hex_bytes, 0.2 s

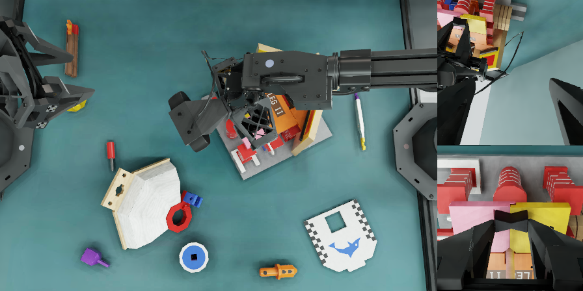R 59 679 198, -2 100 0, -46 -1 89, 27. L -191 504 206, 58 78 23, -54 15 83, 62. Camera 784, 3 98 21, 100 -3 0

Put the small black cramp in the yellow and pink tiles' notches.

7EB7F580080D7D3805FFF80080080080080080026A
